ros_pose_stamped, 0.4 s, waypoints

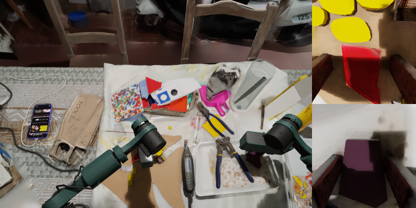R 481 -270 19, -1 0 -100, -14 -99 0, 40. L 481 158 16, 0 1 -100, -98 -19 -1, 53. Camera 231 101 848, 50 2 -87, 0 -100 -2
right_pose: {position: {x: 0.4808, y: -0.2700, z: 0.0193}, orientation: {x: 0.997, y: -0.071, z: -0.004, w: 0.000}}
right_gripper: {position: 0.0403}
left_pose: {position: {x: 0.4812, y: 0.1583, z: 0.0162}, orientation: {x: -0.771, y: 0.636, z: 0.001, w: 0.005}}
left_gripper: {position: 0.0530}

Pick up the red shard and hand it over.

right_pose: {position: {x: 0.4800, y: -0.2694, z: 0.0176}, orientation: {x: 0.998, y: -0.070, z: -0.002, w: -0.002}}
right_gripper: {position: 0.0553}
left_pose: {position: {x: 0.4807, y: 0.1570, z: 0.0162}, orientation: {x: -0.771, y: 0.636, z: 0.001, w: 0.005}}
left_gripper: {position: 0.0000}
